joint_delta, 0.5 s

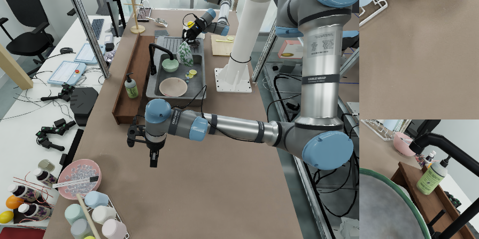R joints 13 -76 109 -21 62 -15, 397 -69 262, 66 66 -37, 71 -39 58, 7. L joints -90 -86 -101 -97 -134 -12, 493 788 275, 13 2 -99, 3 -100 -1, 87. Camera 378 1117 1003, 2 -58 -81, -100 -4 1

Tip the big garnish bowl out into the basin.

R502496502505507515493
